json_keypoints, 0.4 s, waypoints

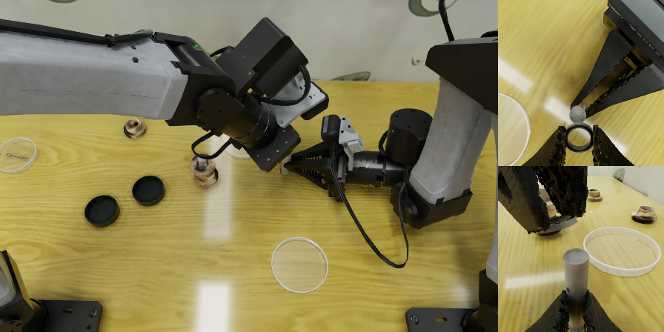R 263 -63 28, 18 97 -17, 98 -19 0, 12. L 254 -40 87, 30 -42 -86, -82 -58 0, 20. Camera -86 1 564, 54 2 -84, 2 -100 0
{"right": {"points": [241.1, -178.9, 48.7, 247.3, -59.8, 27.9, 278.9, -65.8, 27.9]}, "left": {"points": [218.6, 10.5, 189.3, 237.9, -51.8, 86.6, 270.9, -28.4, 86.6]}}

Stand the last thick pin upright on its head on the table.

{"right": {"points": [241.2, -178.9, 48.7, 253.4, -60.9, 27.9, 273.0, -64.6, 27.9]}, "left": {"points": [222.8, 6.8, 171.1, 250.8, -49.2, 68.3, 267.1, -37.5, 68.3]}}
